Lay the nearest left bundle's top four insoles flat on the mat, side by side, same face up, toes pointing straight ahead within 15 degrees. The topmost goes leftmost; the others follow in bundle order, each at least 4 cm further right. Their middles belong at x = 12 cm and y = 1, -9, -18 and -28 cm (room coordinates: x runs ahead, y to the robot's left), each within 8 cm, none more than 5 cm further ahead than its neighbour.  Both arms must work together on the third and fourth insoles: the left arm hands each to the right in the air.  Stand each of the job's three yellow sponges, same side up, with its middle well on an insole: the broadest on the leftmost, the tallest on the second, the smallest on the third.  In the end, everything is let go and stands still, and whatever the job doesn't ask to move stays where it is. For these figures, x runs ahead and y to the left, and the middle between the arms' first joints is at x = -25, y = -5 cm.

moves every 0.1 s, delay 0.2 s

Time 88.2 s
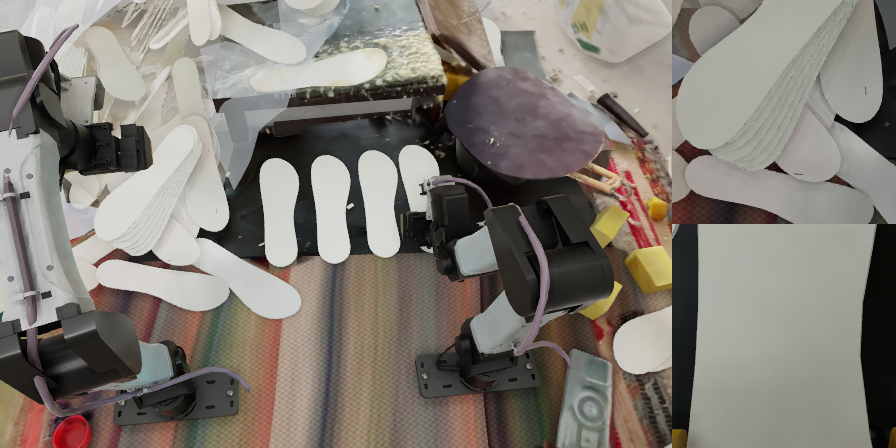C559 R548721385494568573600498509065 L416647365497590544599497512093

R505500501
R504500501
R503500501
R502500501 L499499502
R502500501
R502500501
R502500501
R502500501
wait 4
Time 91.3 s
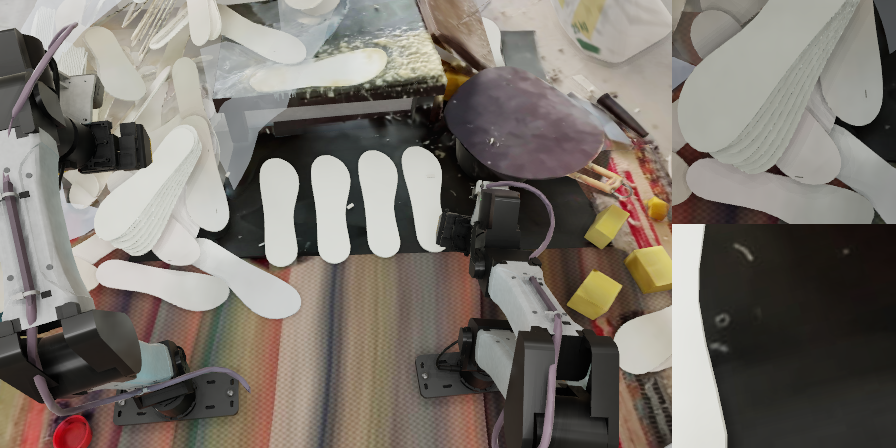C559 R568710370508574567598506482080 L416647365497589545599497512093

R514472493502499503500
R521472488500502503500
R512471498504498501500
R514471498505497500500
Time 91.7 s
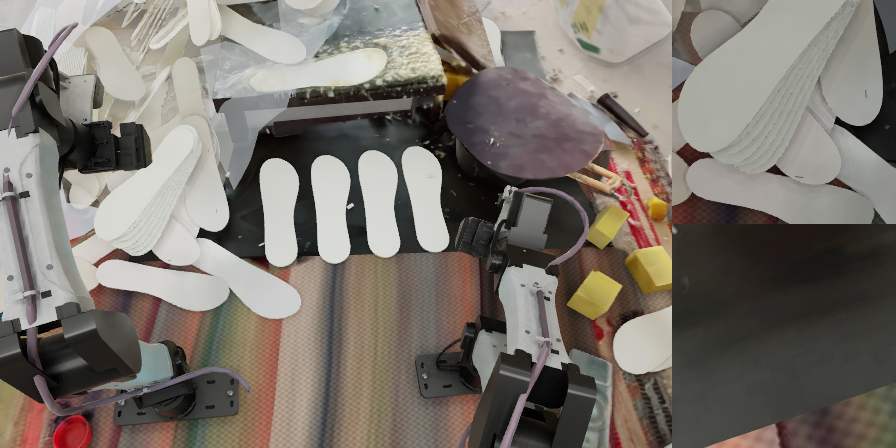C559 R576708362511580559595509470080 L416647365497589545599497512093

R518473493503499500500
R524473488501501499500
R515474498504497498500
R517475498504497497500
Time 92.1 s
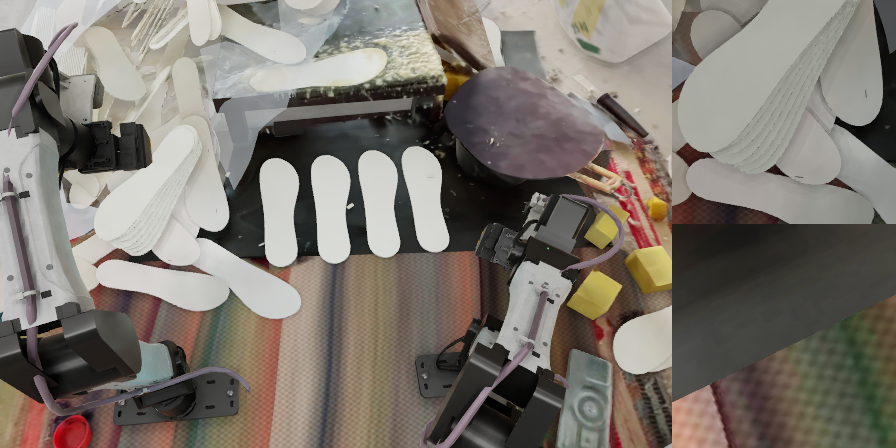C559 R583705355513584552591510460080 L416647365497589545599497512093

R521477492501499498500
R528477487499502497500
R520478496502498496500
R521478496502498495500
